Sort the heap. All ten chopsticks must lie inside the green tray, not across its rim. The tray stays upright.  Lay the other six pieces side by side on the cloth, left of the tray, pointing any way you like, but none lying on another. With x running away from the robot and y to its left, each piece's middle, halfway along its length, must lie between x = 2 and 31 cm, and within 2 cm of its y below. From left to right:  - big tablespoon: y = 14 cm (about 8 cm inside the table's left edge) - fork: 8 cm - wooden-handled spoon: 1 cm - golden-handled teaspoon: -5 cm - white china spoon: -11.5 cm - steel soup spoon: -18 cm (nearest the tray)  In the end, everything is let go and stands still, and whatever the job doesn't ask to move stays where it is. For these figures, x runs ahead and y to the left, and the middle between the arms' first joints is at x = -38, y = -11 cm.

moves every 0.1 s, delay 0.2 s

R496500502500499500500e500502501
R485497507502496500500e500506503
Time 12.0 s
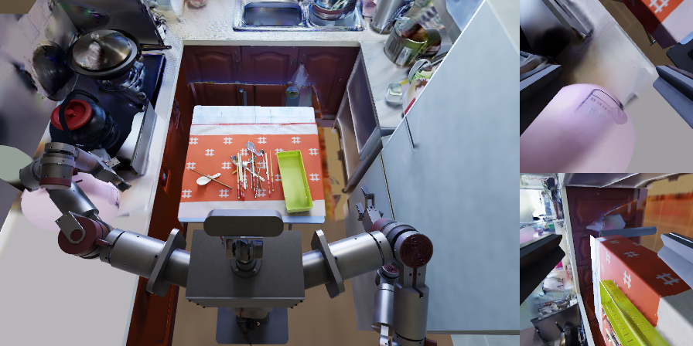C561 R608781379499538593501593462083e590733238 L371742374498596527572520434082e327698353

R471494513503492500500e499513507
R457492518504488500500e498520511
R443491521506484498500e496525516
R432488523507481498500e495530521
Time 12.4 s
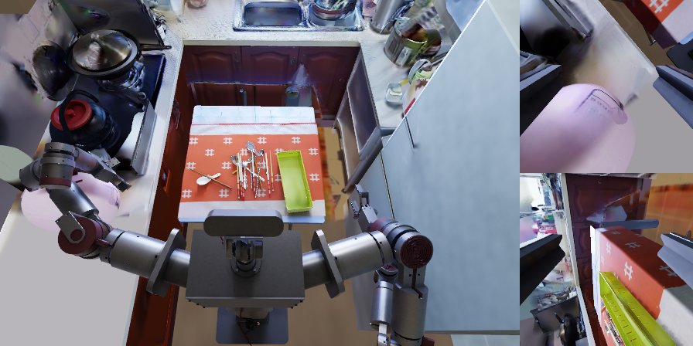C561 R600780382491536593504593464083e590737240 L371742374498596527572520434082e327698353

R423487522508479497500e494533526
R417486520509476495500e493535532
R414485516509475494500e491536538
R414486512509474491500e490535543
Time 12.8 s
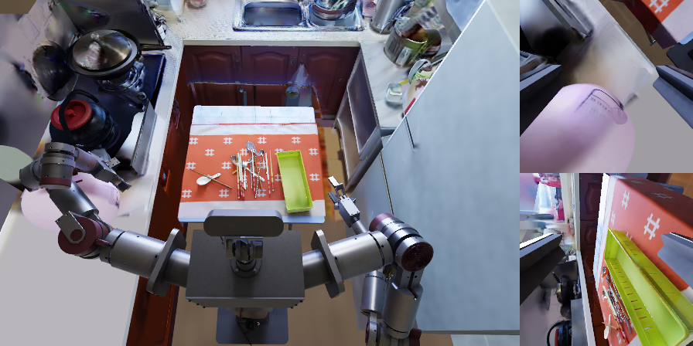C561 R571778391466529589519595476083e588749249 L371742374498596527572520434082e327698353

R415488508509474490500e488533548
R420490505509474488500e486530552
R427492503509475485500e485526557
R438494502509477484500e484520558
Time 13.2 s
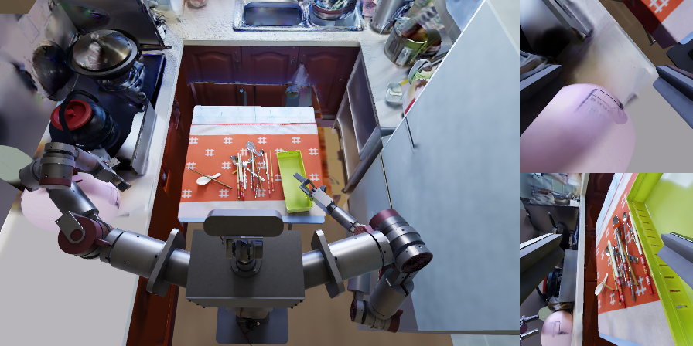C561 R536775394439528574537593496083e584762267 L371742374498596527572520434082e327698353

R448497502508478482500e483515561
R459499504508480481500e482509562
R470498507507483481500e482503560
R481497510506486481500e483497558
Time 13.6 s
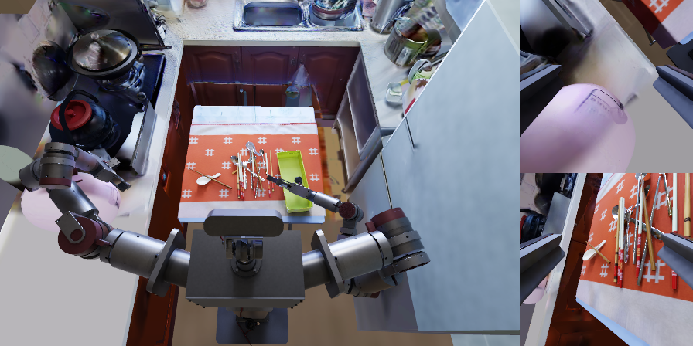C561 R511777394425540553557579521083e577770290 L371742374498596527572520434082e327698353

R490495512506489481500e483493555
R497492514505492482500e484489550
R503490514504494483500e485486547
R507488514503496485500e487484540
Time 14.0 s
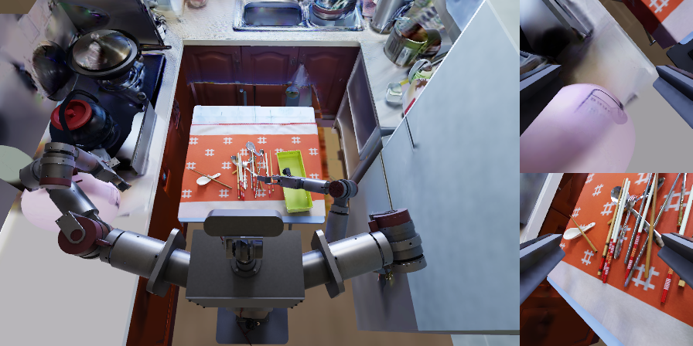C561 R505778398430558542572559538083e570769313 L371742374498596527572520434082e327698353

R509486513503498487500e488484535
R509485511503499490500e491485527
R509487508502500492500e492487522
R507489506501500494500e494490516
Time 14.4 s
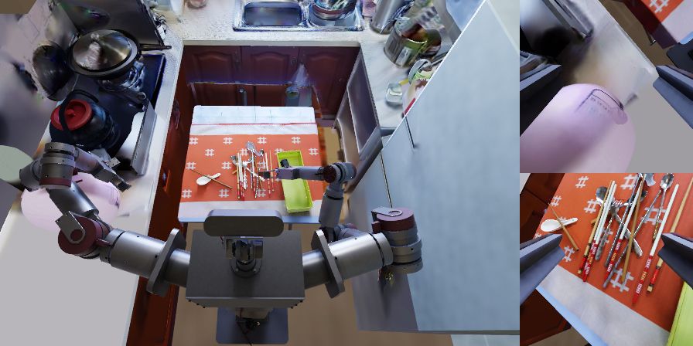C561 R509774403442570541580541543083e565763328 L371742374498596527572520434082e327698353

R503492503501500497500e497494510
R500495501e499498504
hold
hold
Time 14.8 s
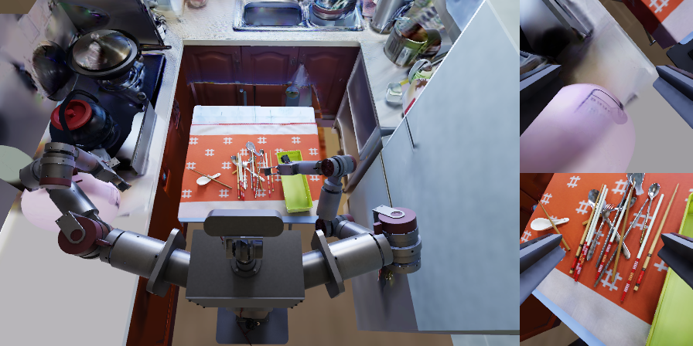C561 R511772405448574542583534544083e563759334 L371742374498596527572520434082e327698353

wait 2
R502506497498503496460
R503512494496507492460
R505521488493512485463
R507529482491516480483e491490512
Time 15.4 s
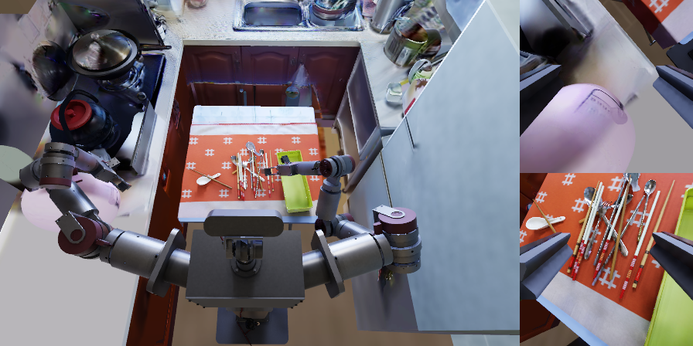C561 R512773404452577542586531540062e562758335 L371742374498596527572520434082e327698353

R506529482491516479500e491487516
R508528486492515479500
R506522491495510485500
R501517493497505492500
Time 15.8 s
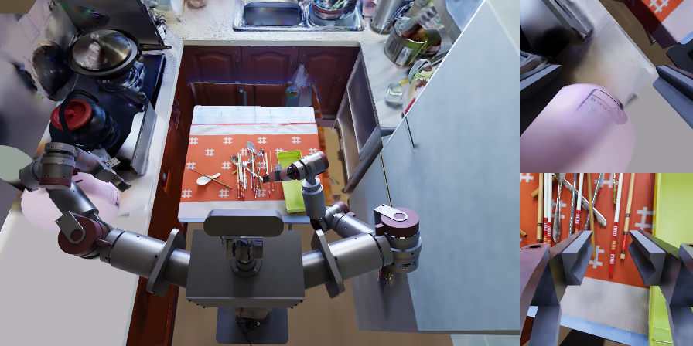C561 R515786397485591538598510515035e558755338 L371742374498596527572520434082e327698353

R501519496498502497500e507504505
R500521498e515509506
R502513500
R502505500
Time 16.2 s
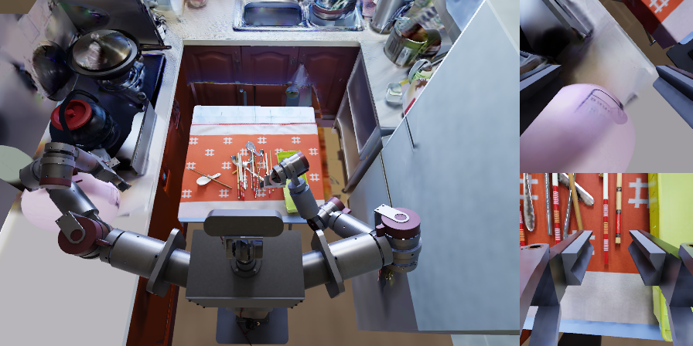C561 R515793394497594534600500507035e555753338 L371742374498596527572520434082e327698353

hold
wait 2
R499500508
R499500517
R499503519
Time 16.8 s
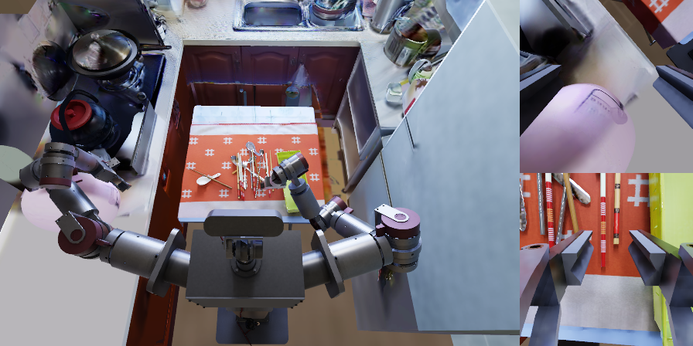C561 R515795394498594534600500508035e557754339 L371742374498596527572520434082e327698353

R499508516501501500500
R500513509e510501510
R500515503e512504509
R502514503
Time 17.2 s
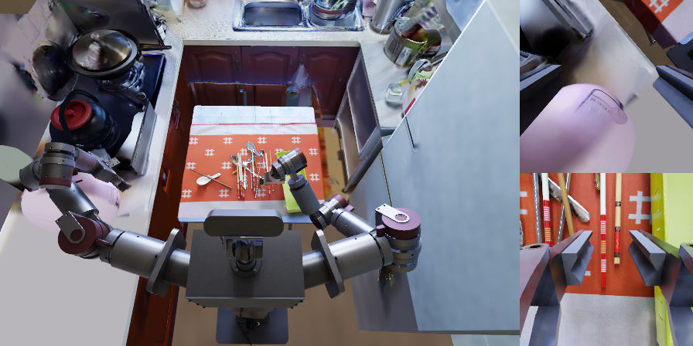C561 R515798400498594534600500507035e558753341 L371742374498596527572520434082e327698353

R501513501
R501508500
R500503499
hold
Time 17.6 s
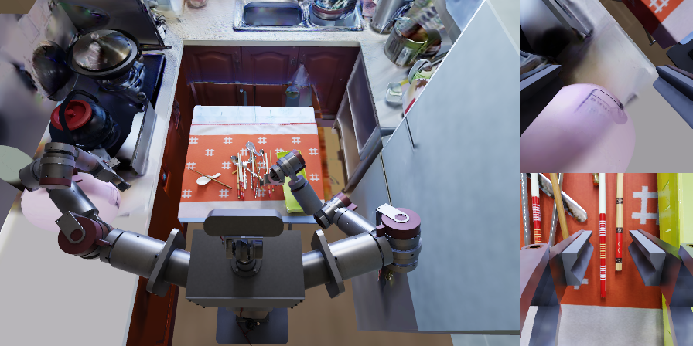C561 R515803401498594535600500507035e561755343 L371742374498596527572520434082e327698353

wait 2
R500501500
R500502500
R500502500
R500503500
R500503500e506499508
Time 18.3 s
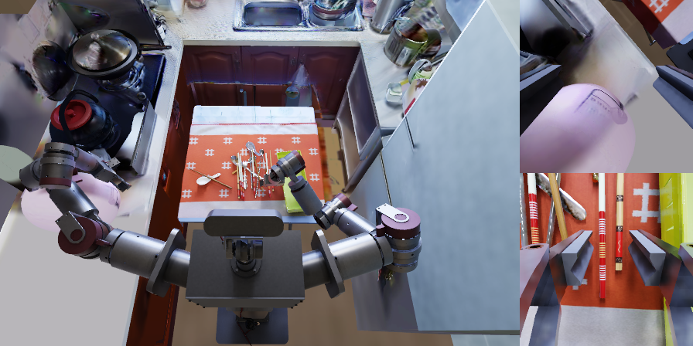C561 R515804401498594535600500507035e562755342 L371742374498596527572520434082e327698353

R501503500e507499509
R502501503
R501502501
R500503500
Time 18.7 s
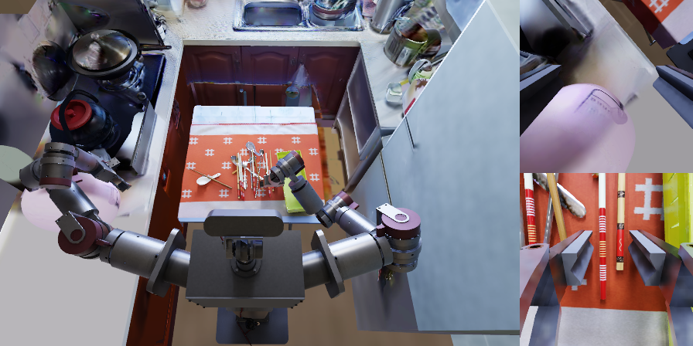C561 R515806401498594535600500507035e563755344 L371742374498596527572520434082e327698353

R500503500
R500502500e504499505
R500502500e505499506
R500500500
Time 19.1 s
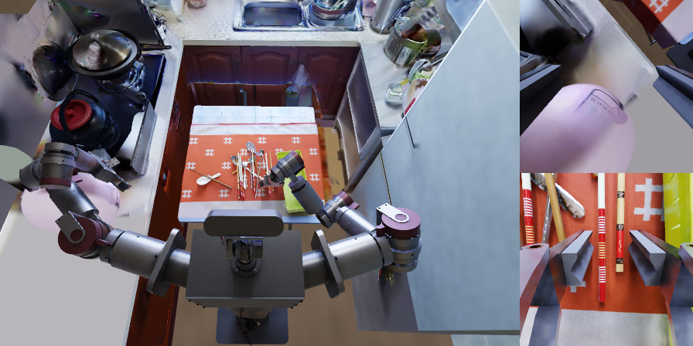C561 R515806401498594535600500507035e564755344 L371742374498596527572520434082e327698353

hold
R500500500
R501499500
R501498499
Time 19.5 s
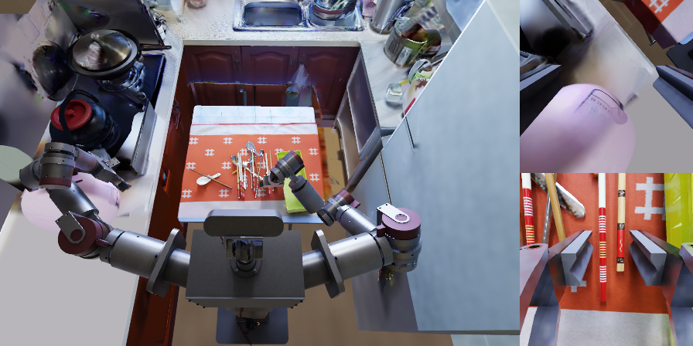C561 R515806401498594535600500507036e565755345 L371742374498596527572520434082e327698353

hold
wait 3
R500499502500500500491
R500499503499500500491
R500498502500500500486
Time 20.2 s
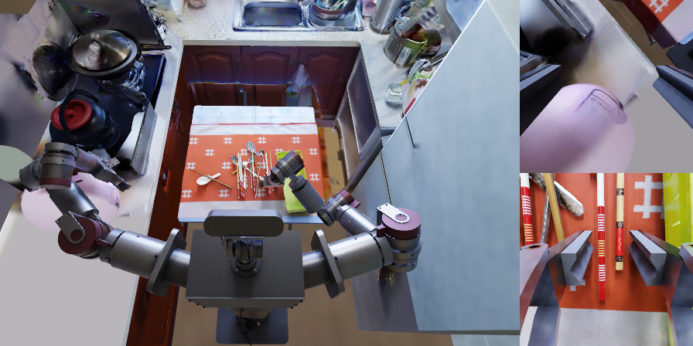C561 R515806401498594535600500507035e565755345 L371742374498596527572520434082e327698353

R500498501500500500491
R500499500500500500475
R500499500500500500480
R500500500500500500491
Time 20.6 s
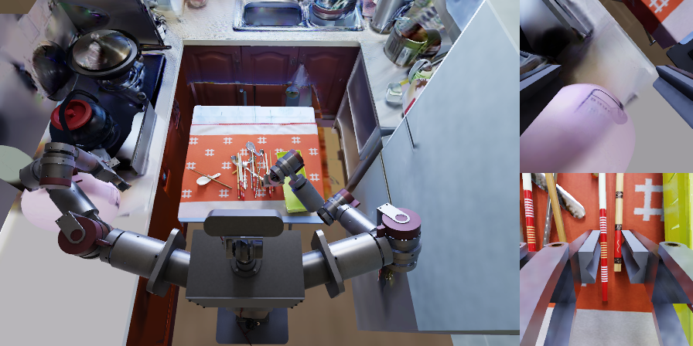C561 R515806401498594534600500507015e565755346 L371742374498596527572520434082e327698353

R500500500500500500491e503499504
R500494500500500500492e502496506
R501488501
R500477501
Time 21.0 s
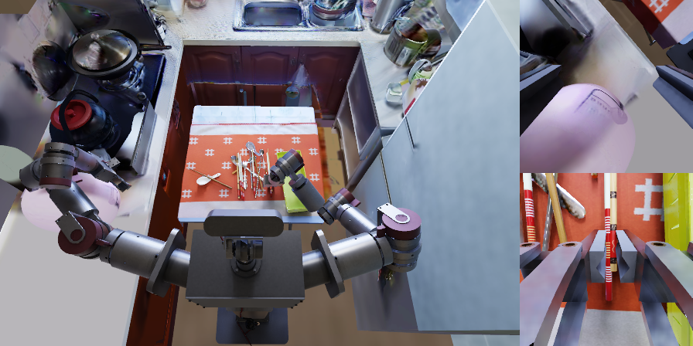C561 R515805401498594534600500507009e565754347 L371742374498596527572520434082e327698353

R499468501
R498468501
R498471501
R499484500
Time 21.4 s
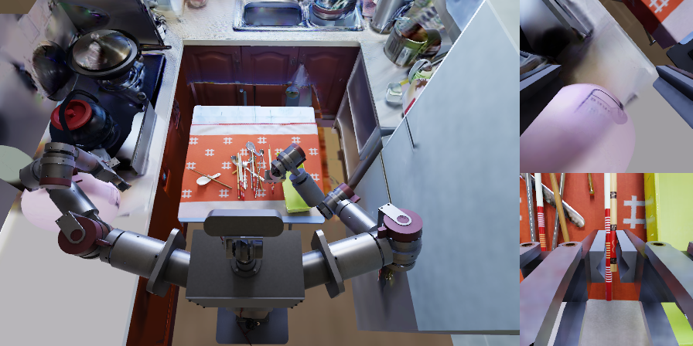C561 R516796402499594534600499506009e563750351 L371742374498596527572520434082e327698353

R499495500
hold
hold
R510499496500499499492
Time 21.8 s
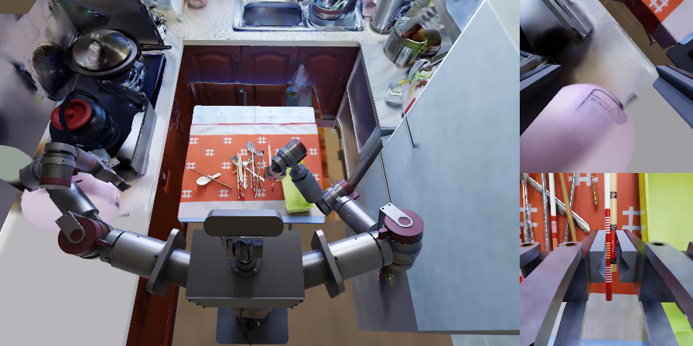C561 R516790402499594534600499506009e562747353 L371742374498596527572520434082e327698353

R521498491500499498492
R539498484500499495492
R552497479501498494492
R557497478501498493492
R557498478500498493492
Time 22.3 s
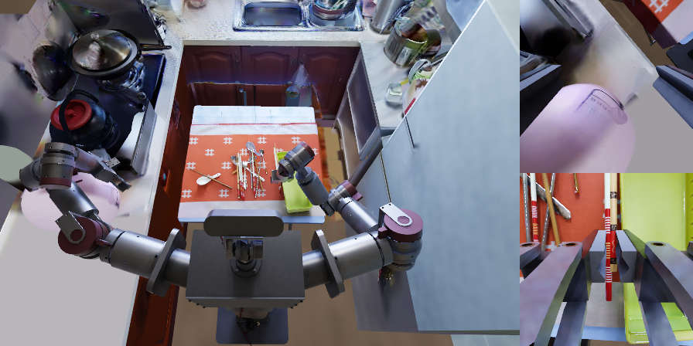C561 R526788397501594535599495509009e566750352 L371742374498596527572520434082e327698353

R542508484500498495492e486531446
R533523479498502498492e498529454
R515530487
R504531496
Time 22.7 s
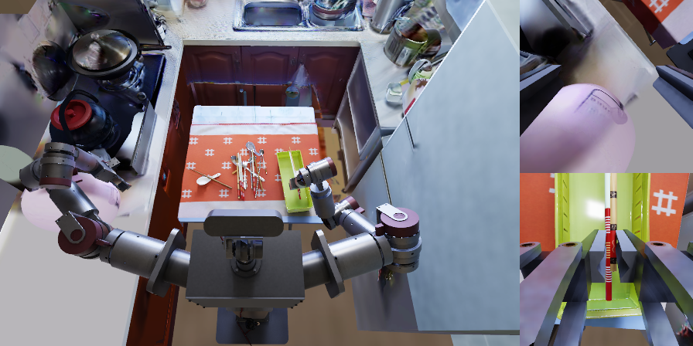C561 R545789390508593536598487514009e569759342 L371742374498596527572520434082e327698353

R501524498
R501518498
R500509499500500499514
R500503499500500500514
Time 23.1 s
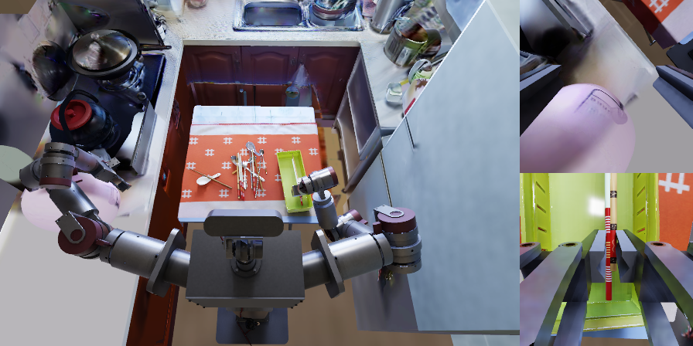C561 R548799388508593536598487513009e572765333 L371742374498596527572520434082e327698353

R499500500500500500511
hold
hold
hold
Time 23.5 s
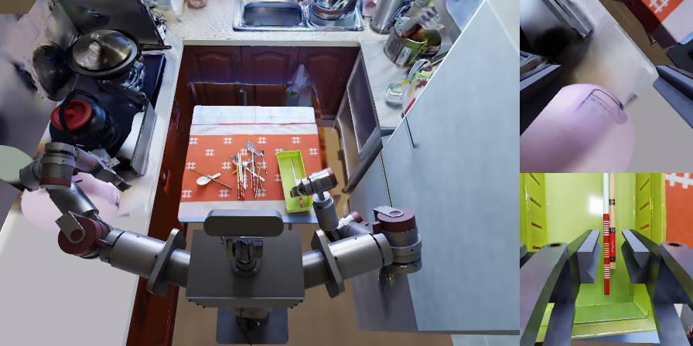C561 R548801388509593535598486513021e573766331 L371742374498596527572520434082e327698353

hold
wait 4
R500491500
R500481499
R496471501500500501495
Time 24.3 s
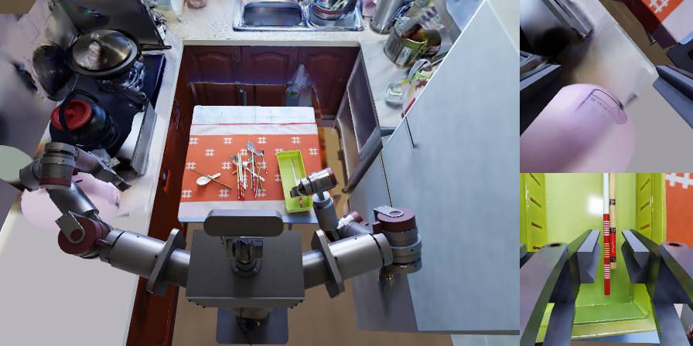C561 R548801388509593535598486513021e572766332 L371742374498596527572520434082e327698353

R492465502500500501495
R475476503500498502500
R460489503500497504500
R448498503499496505500
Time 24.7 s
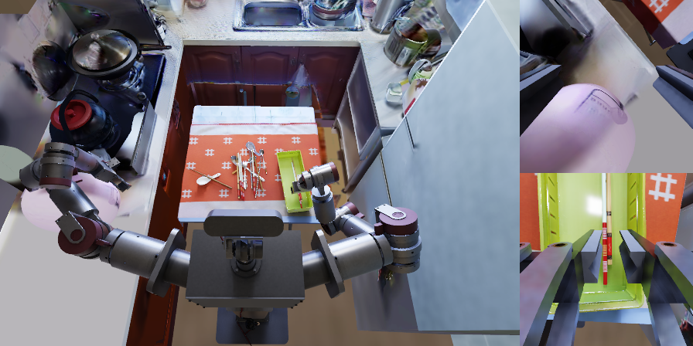C561 R546790388508593535598486513017e567760338 L371742374498596527572520434082e327698353

R441501503499495506500
R438501502499495506500
R439501502499495506500
R451505501499496504500e490489505
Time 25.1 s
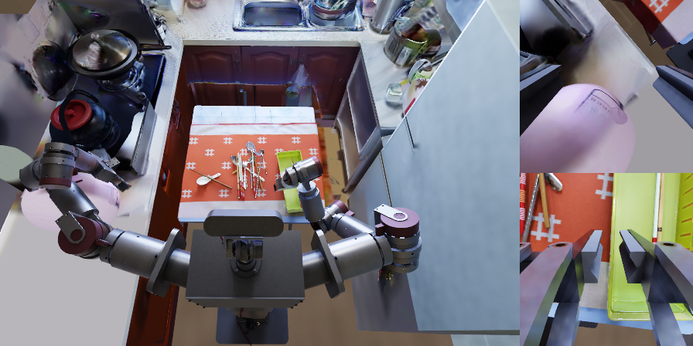C561 R525789390500594534598493518017e557755337 L371742374498596527572520434082e327698353

R463509500500497503500e498494509
R482513503500497501500
R495517501
R500511500
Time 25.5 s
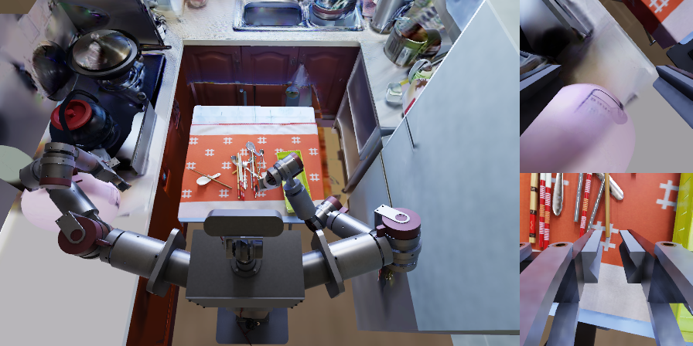C561 R506792390492594533597500523017e552751337 L371742374498596527572520434082e327698353

R501505499e506503503
Re505501505
hold
hold
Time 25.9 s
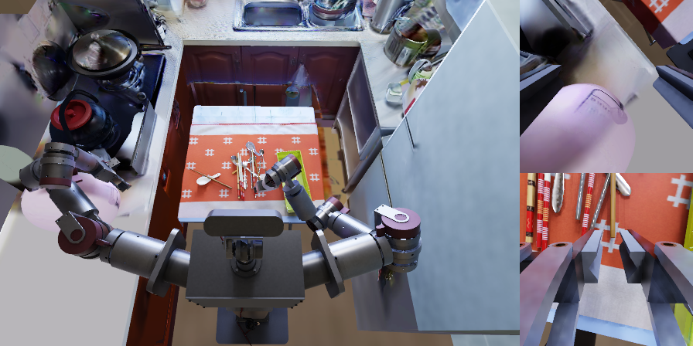C561 R505796390492594533597500524017e554753337 L371742374498596527572520434082e327698353

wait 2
R499501510
R497501521501501501500
R498507519
R499515510e511502510
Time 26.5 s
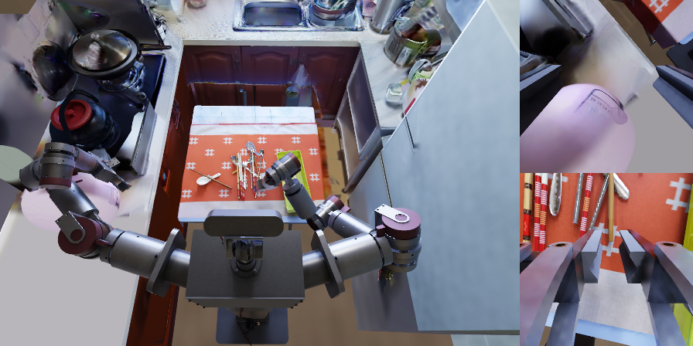C561 R505796393492594533597500523017e555752339 L371742374498596527572520434082e327698353

R500517504e512504509
R502515503
R501511501
R501508499
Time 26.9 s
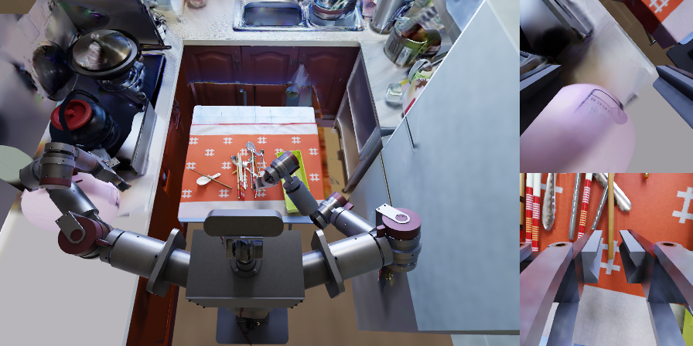C561 R504801397492594534597501523017e557753342 L371742374498596527572520434082e327698353

R500504499500500500483
R500501500500500500483e504499506
R500500500500500500494e503499506
hold
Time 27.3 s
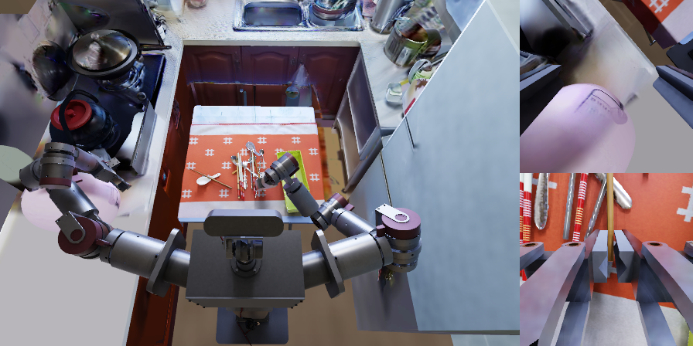C561 R504804397492594534597500523005e559754341 L371742374498596527572520434082e327698353

hold
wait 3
R500494500
R500488500
R499477501
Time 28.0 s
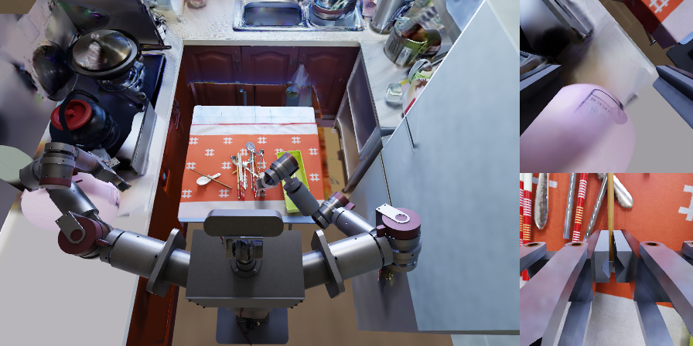C561 R504804397492594534597500523004e559753343 L371742374498596527572520434082e327698353

R499468501
R499467501e495482516
R499471501e496483515
R500484502
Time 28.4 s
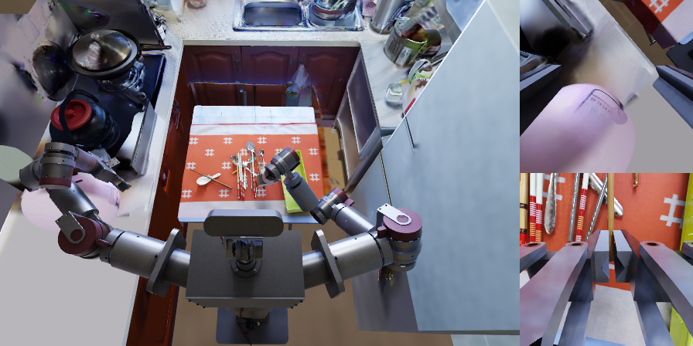C561 R506796397493594533598500522004e558750345 L371742374498596527572520434082e327698353

R499494502
hold
hold
hold
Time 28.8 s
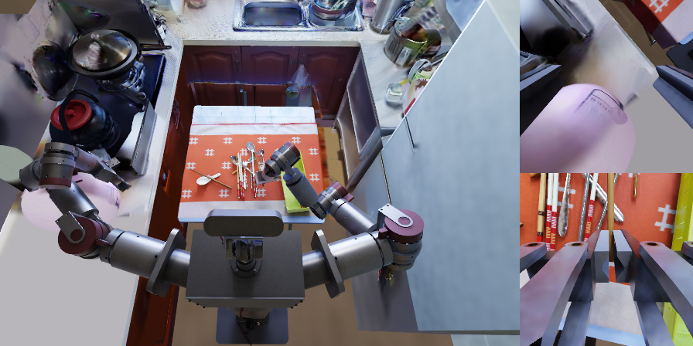C561 R505789397492594534597500523004e557746349 L371742374498596527572520434082e327698353

hold
R509500496500500499497
R517500492500501498497
R532500485499503496497
R543499479499504494497
R550500477499504494497
R553500476499504494497
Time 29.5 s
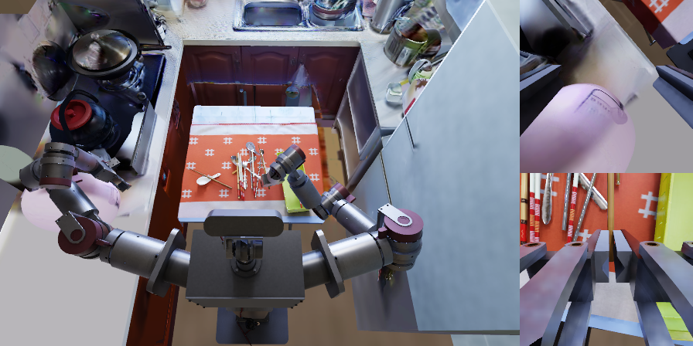C561 R514788392496594533598496521004e559749348 L371742374498596527572520434082e327698353

R550501478499504494497
R544502479499504494497
R531517478497506497497e486520447
R515529484497505500497
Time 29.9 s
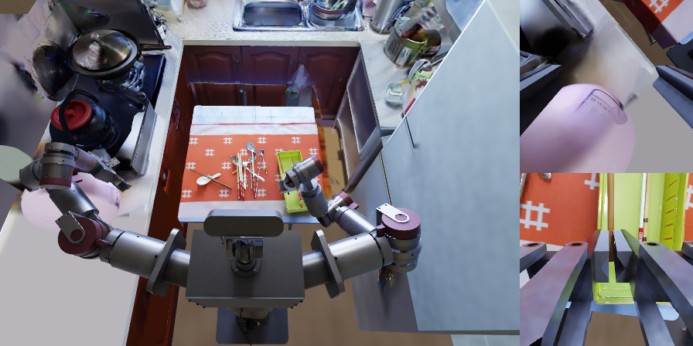C561 R535787385507594534598486518004e562755342 L371742374498596527572520434082e327698353

R506529494
R503526497
R501520499
R501515499
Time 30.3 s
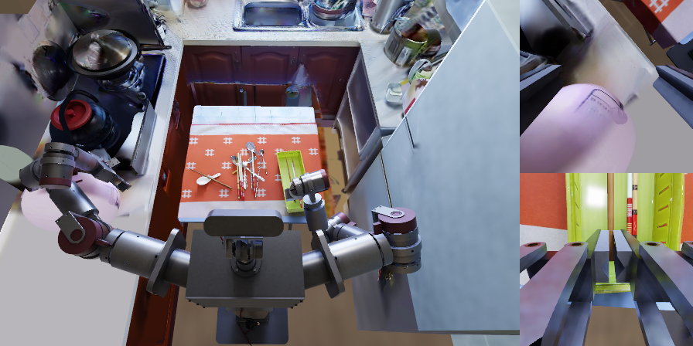C561 R540795380509595531598486513004e560761328 L371742374498596527572520434082e327698353

R501508499500500500514e507504500
R501503499500500500514e506502503
R501500501500499499511
hold
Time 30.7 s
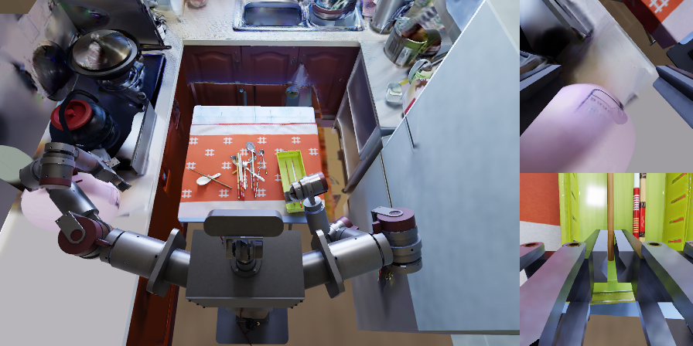C561 R540801380509595531598486513011e563764325 L371742374498596527572520434082e327698353

hold
hold
hold
hold
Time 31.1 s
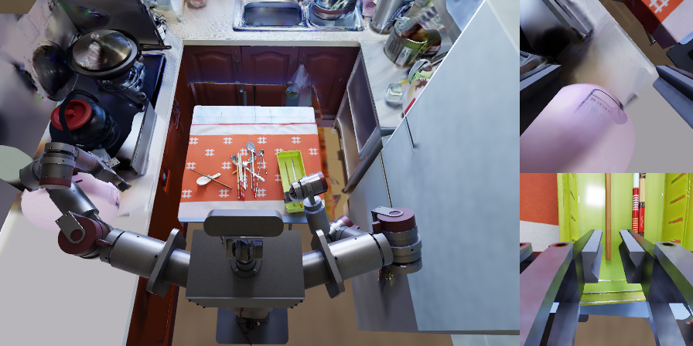C561 R540801380509595531598486514017e564764325 L371742374498596527572520434082e327698353

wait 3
R500489500
R500478499
R494469502501501501524
R489465504501501501524
R471478509501501503515
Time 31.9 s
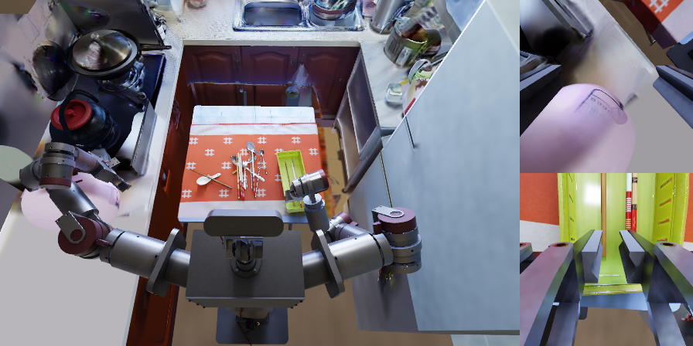C561 R541798380510595530598485514017e563763328 L371742374498596527572520434082e327698353

R455492514502501505500
R444499515501501506500
R439501516501501506500
R439501518502500505500
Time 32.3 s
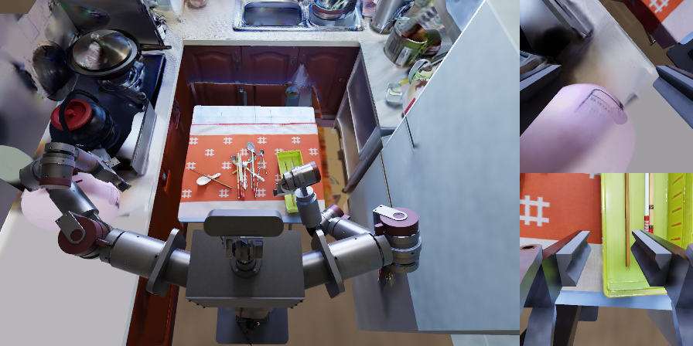C561 R531789383508594532599488511040e554755332 L371742374498596527572520434082e327698353

R439501518502500505500
R452505515502500504500
R465508513502500503500
R482516507
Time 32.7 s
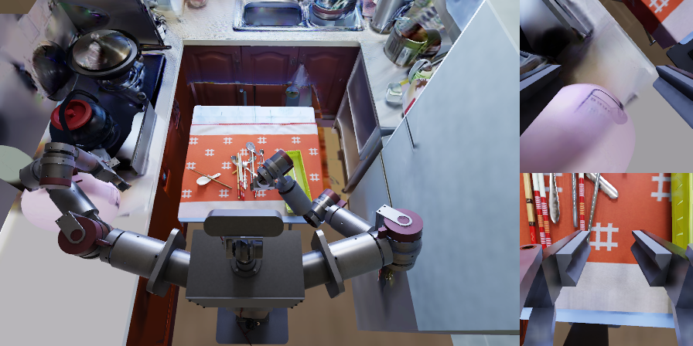C561 R505791390500594533600497507040e550746341 L371742374498596527572520434082e327698353

R495519502
R500513499
R500505499
hold
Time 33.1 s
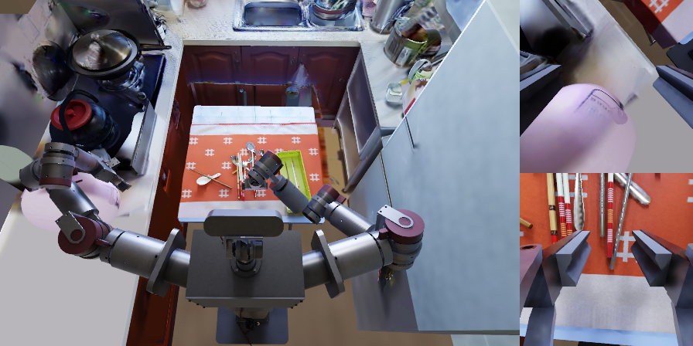C561 R496797393497594535600500508040e550744343 L371742374498596527572520434082e327698353

hold
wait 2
R501500509
R501500517
R501503519
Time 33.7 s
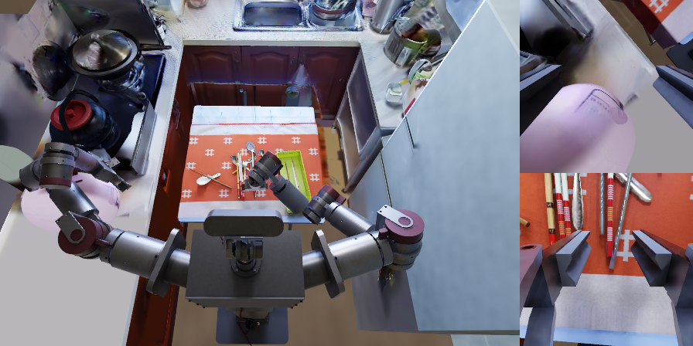C561 R496798393497594535600500508040e550744343 L371742374498596527572520434082e327698353

R500507517
R500512509
R500515503
R501513500
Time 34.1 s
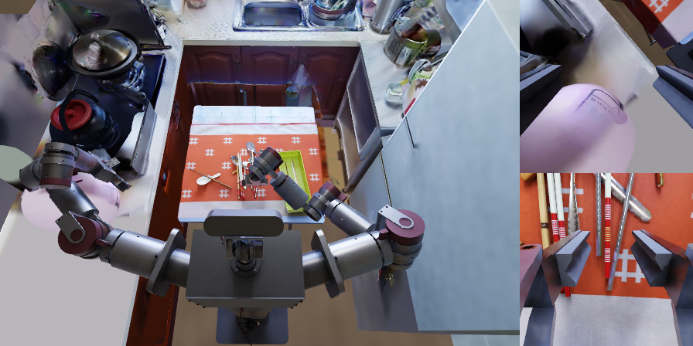C561 R496800400498594535600500508040e550743345 L371742374498596527572520434082e327698353

R501510500
R500508500
R500506500
R500502499499500500493e503499505
